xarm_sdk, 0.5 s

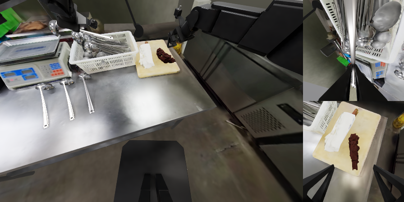R 766 -111 177, 47 32 -82, 58 -81 1, 99. L 744 415 251, 58 44 -69, -78 7 -62, 9. Base. Camera 215 24 437, 50 0 -86, 1 -100 1
right.set_servo_cartesian([766.1, -110.9, 177.1, 179.1, -34.4, 36.1])
right.set_gripper_position(843)
left.set_servo_cartesian([743.9, 415.5, 250.7, -137.9, 22.7, -76.1])
left.set_gripper_position(75)
base.move(0.0, 0.0, 0.0)

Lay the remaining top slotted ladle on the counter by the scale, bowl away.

right.set_servo_cartesian([766.1, -110.9, 177.0, 179.0, -34.4, 36.1])
right.set_gripper_position(850)
left.set_servo_cartesian([689.7, 452.2, 243.3, -137.2, 25.5, -82.2])
left.set_gripper_position(0)
base.move(0.0, 0.0, 0.1)
